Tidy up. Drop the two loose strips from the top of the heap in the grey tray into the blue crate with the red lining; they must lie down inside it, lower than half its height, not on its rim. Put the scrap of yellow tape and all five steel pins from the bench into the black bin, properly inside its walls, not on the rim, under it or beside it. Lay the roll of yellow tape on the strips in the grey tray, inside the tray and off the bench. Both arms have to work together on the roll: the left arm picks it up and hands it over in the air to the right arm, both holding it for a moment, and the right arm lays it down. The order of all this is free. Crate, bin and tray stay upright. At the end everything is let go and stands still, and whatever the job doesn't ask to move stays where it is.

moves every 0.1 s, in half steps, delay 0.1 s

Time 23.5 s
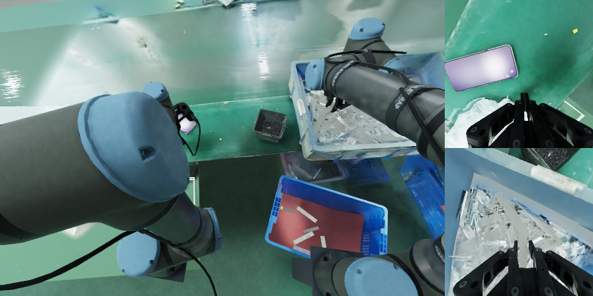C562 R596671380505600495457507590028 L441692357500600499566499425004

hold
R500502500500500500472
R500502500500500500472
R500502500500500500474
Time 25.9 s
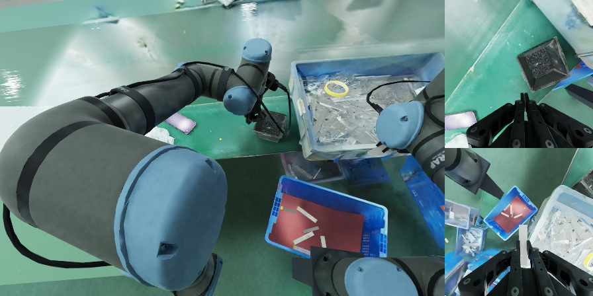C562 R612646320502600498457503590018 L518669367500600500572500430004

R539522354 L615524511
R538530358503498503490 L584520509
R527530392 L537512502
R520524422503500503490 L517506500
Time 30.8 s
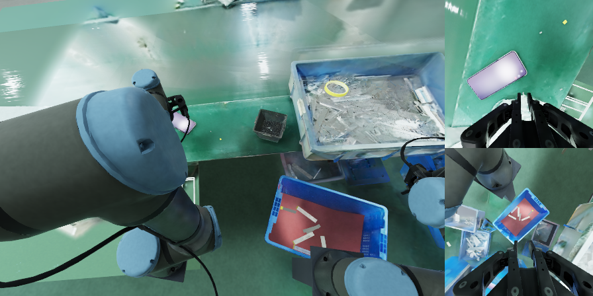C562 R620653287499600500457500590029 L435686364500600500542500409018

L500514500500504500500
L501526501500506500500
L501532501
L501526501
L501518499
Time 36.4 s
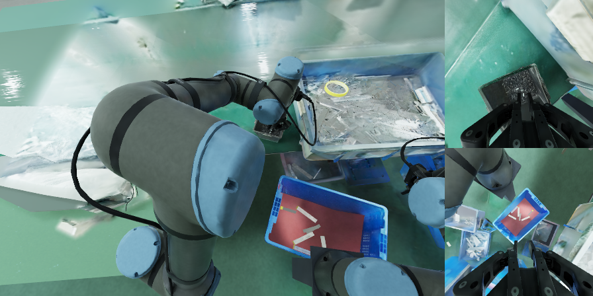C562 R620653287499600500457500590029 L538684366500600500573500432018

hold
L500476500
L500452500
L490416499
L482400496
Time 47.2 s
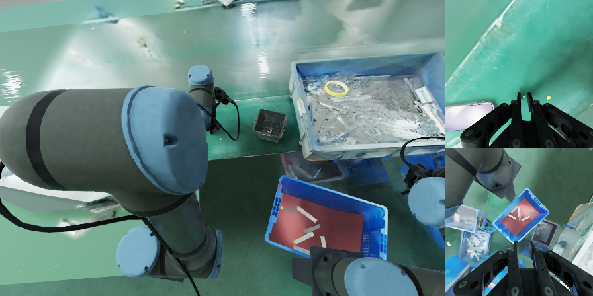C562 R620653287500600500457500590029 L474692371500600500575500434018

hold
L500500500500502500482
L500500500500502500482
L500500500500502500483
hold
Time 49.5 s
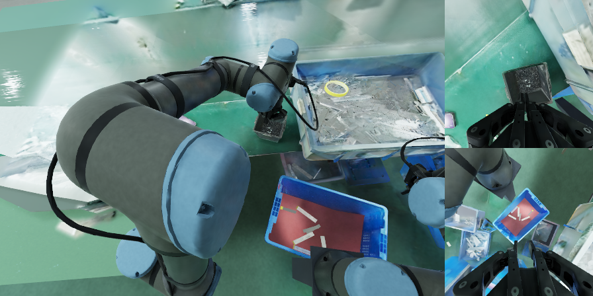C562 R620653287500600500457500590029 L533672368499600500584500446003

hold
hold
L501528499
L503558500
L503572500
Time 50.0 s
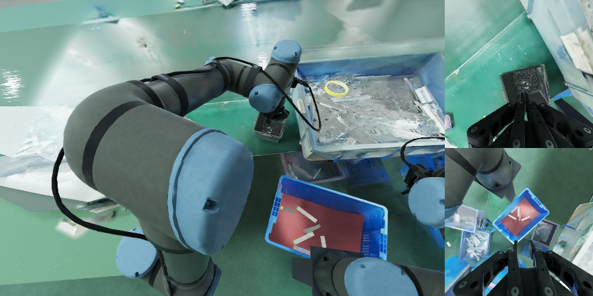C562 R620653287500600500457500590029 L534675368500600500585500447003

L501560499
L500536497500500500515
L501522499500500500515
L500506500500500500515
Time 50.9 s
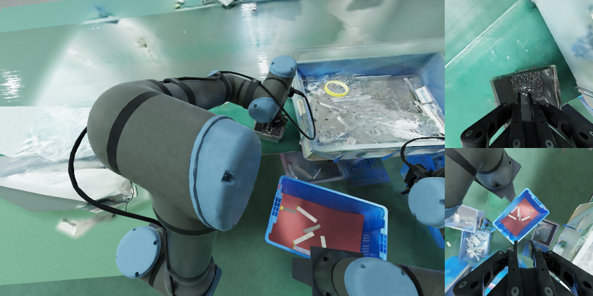C562 R620653287500600500457500590029 L534685368499600500585500447018

L492416500
L482400499
L442420494501496499500
L409452490501492499500
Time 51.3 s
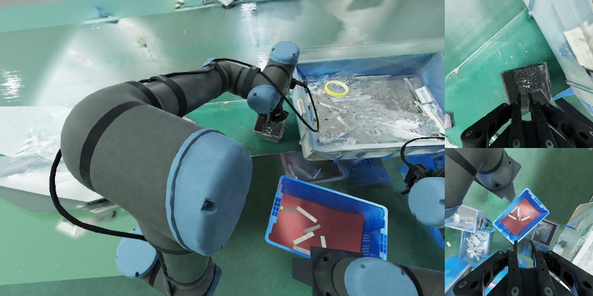C562 R620653287500600500457500590029 L531672368499600499585500447018

L372488482501488499500
L361498482500488500500
L355516479500488500500
L358528482500488500500
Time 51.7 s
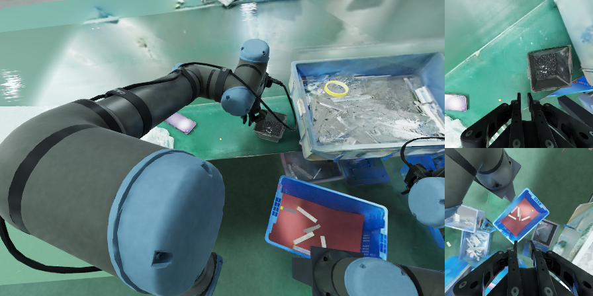C562 R620653287500600500457500590029 L510669365500600499588500453018

L378558482501488499500
L395580487500488500500
L433580491500492500500
L458566495500494500500
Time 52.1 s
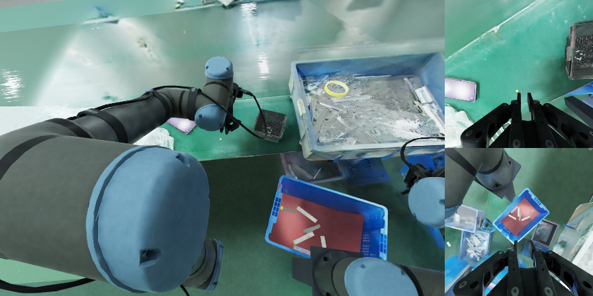C562 R620653287500600500457500590029 L488679362500600500591500459018

L483534497
L493516499
hold
hold
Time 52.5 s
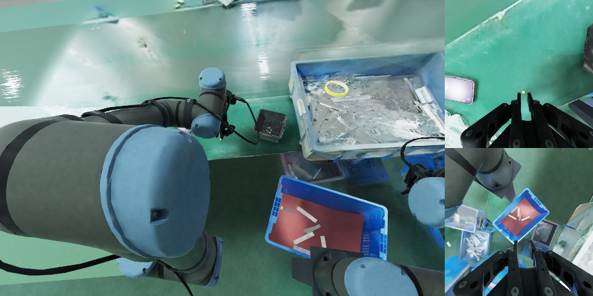C562 R620653287500600500457500590029 L485686361500600500592500461018

hold
L500514500
L500526500
L500532500
L500526500
L500518500
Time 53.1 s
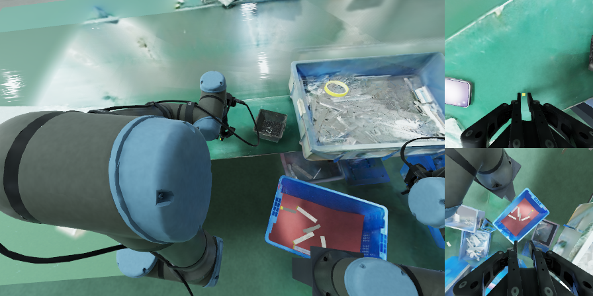C562 R620653287500600500457500590029 L485690361500600500592500461018

L500512500
L500508500
L500506500
L500504500
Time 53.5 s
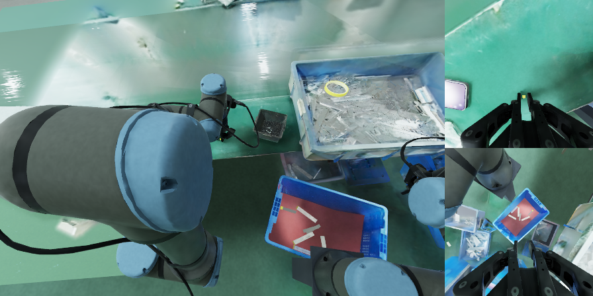C562 R620653287500600500457500590029 L485692361500600500592500461018

hold
hold
hold
L500502500500500500482
L500502500500500500482
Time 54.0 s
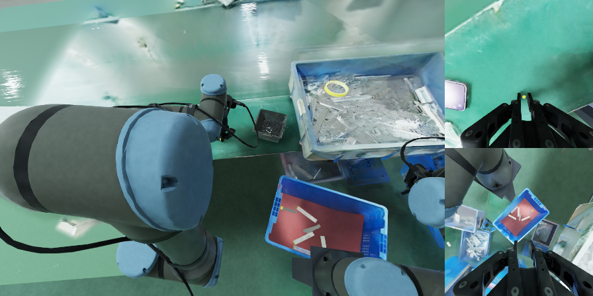C562 R620653287500600500457500590029 L485692361500600500592500461018

L499502499500500500483
L500496497499500501495
L500496500500500500495
L500496500500500500495
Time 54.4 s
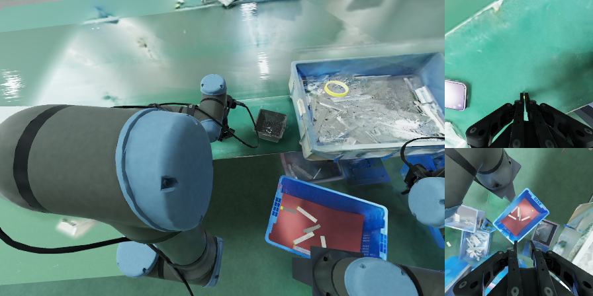C562 R620653287500600500457500590029 L485692361500600500592500461006

hold
hold
L500472500
L503444500500496500495
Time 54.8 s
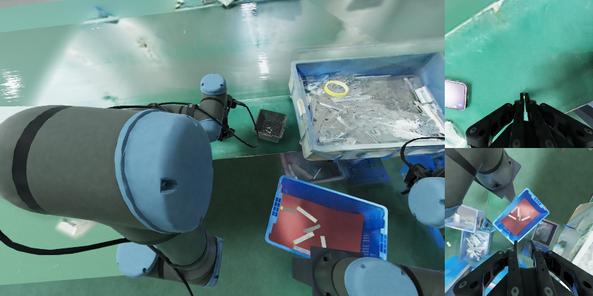C562 R620653287500600500457500590029 L485691361500600500592500461006

L520400505500492500495
L538378509500488500495
L584394517501488501495
L615426523501488501495
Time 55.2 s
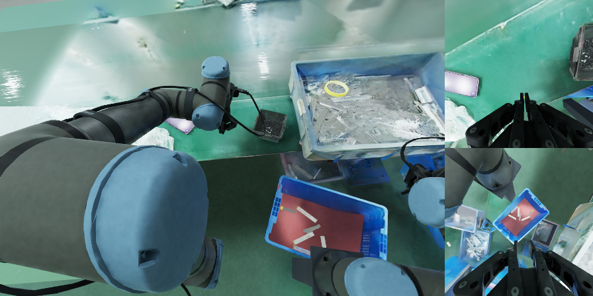C562 R620653287500600500457500590029 L489675362500600499594500466006

L647468529500488500495
L650486529500488500495
L655510528500490500495
L650520526500490500495
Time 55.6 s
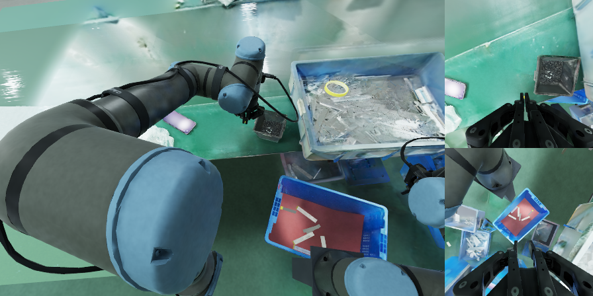C562 R620653287500600500457500590029 L514668367500600500596500473006

L616522521500492500495
L585518516500494500495
L538510507
L517506505
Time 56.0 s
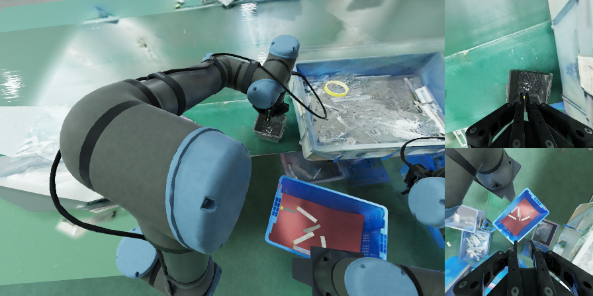C562 R620653287500600500457500590029 L534671370500600500597500477006

hold
hold
L499530501
L497560503
L496572501
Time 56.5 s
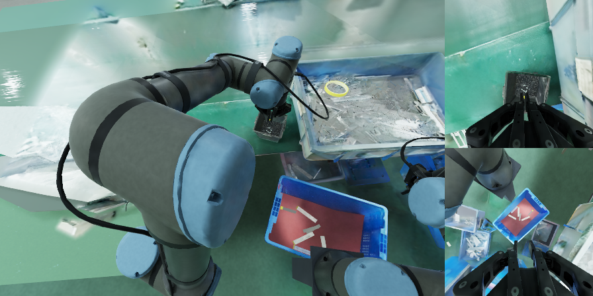C562 R620653287500600500457500590029 L535674371500600500597500477006

L497560500
L497536500500500500514
L500522500500500500512
L500508500500500500512
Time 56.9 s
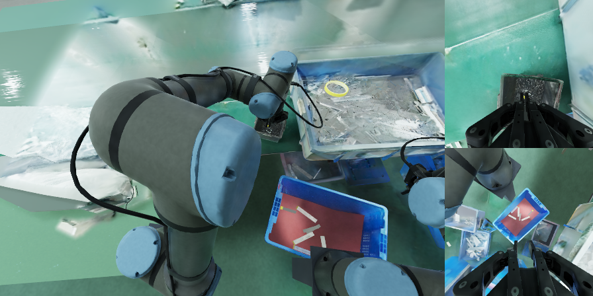C562 R620653287500600500457500590029 L535684371500600500597500477011

L500506500
hold
hold
hold
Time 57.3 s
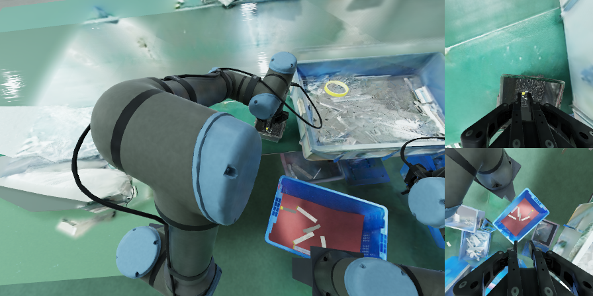C562 R620653287500600500457500590029 L535684371500600500597500477018

hold
L500476500
L500454500
L497406500
L496378501
L469366495
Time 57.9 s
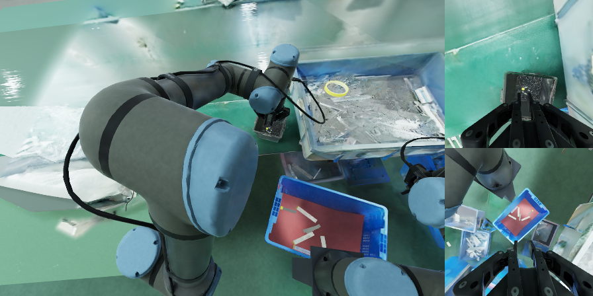C562 R620653287500600500457500590029 L534675370500600499597500477018

L442374491
L411394483501500499535
L402410480500500500535
L418438481500500500534
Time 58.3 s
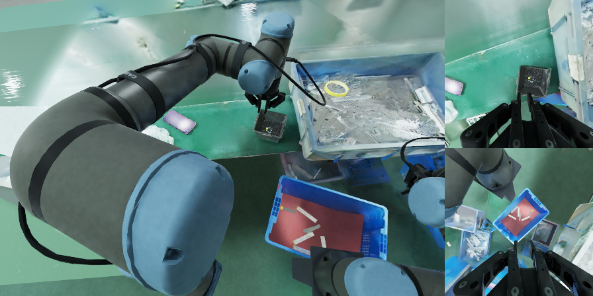C562 R620653287500600500457500590029 L523654368500600500597500477024

L440454487500500500522
L470478493500500500511
L486488497
hold
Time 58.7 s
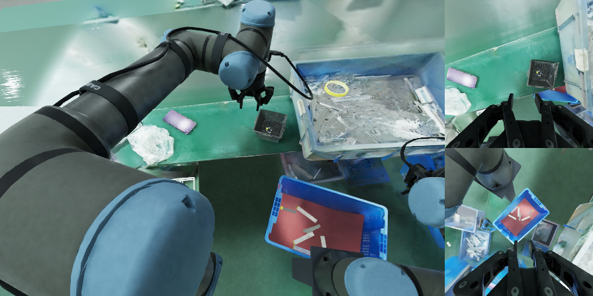C562 R620653287500600500457500590029 L514647366500600499597500477053

hold
hold
hold
hold
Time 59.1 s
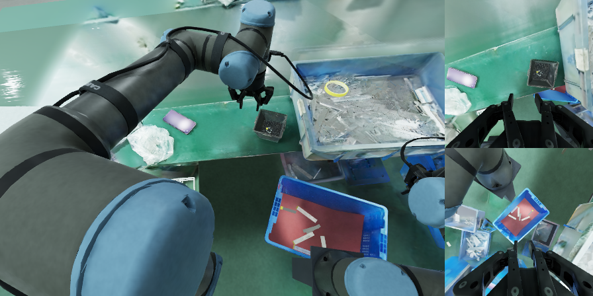C562 R620653287500600500457500590029 L514647366500600499597500477053

hold
hold
hold
hold
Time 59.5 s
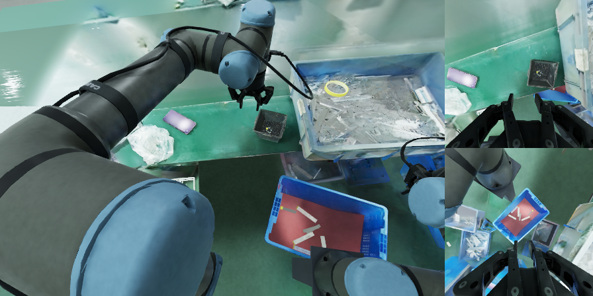C562 R620653287500600500457500590029 L514647366500600499597500477053

hold
hold
hold
hold
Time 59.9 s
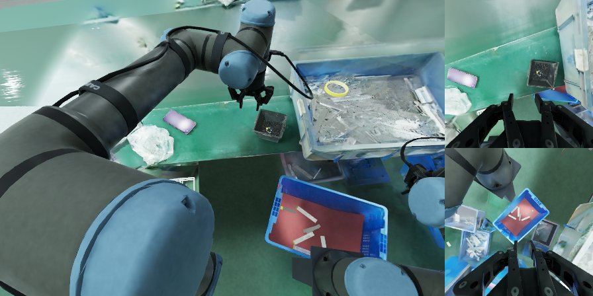C562 R620653287500600500457500590029 L514647366500600499597500477053

done
